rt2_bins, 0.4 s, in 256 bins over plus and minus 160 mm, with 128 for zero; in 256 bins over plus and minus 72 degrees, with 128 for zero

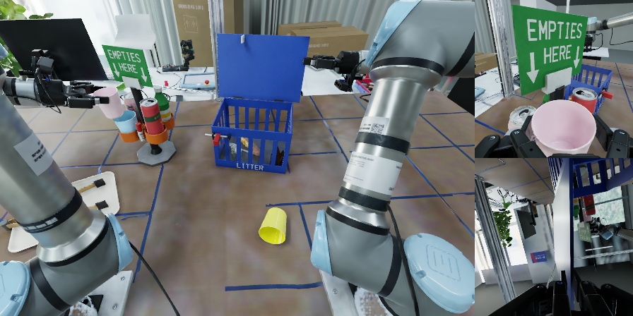R 675 -305 331, 15 99 2, -97 14 20, 13. L 569 354 291, 36 -89 -28, -92 -38 3, 76. Camera -144 -25 651, 73 -3 -68, -6 -100 -2

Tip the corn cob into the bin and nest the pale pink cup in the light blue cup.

0 128 128 128 128 128 128 216 131 119 124 128 128 128 148
